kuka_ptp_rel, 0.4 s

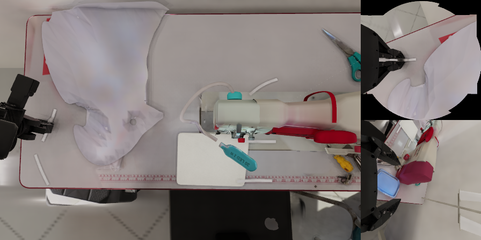R joints 50 -15 -60 -138 -24 38 57, 262 -441 204, 74 32 -59, 38 -92 -2, 108. L joints -92 72 -129 -67 65 40 -32, 344 619 14, 5 -1 -100, -34 -94 0, 9. Camera 301 194 850, 7 3 -100, 1 -100 -3

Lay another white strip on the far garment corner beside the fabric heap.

L: PTP_REL {A1 -4.16, A2 2.32, A3 0.01, A4 -3.33, A5 -2.59, A6 3.45, A7 -1.16}
L: GRIP(0.0)
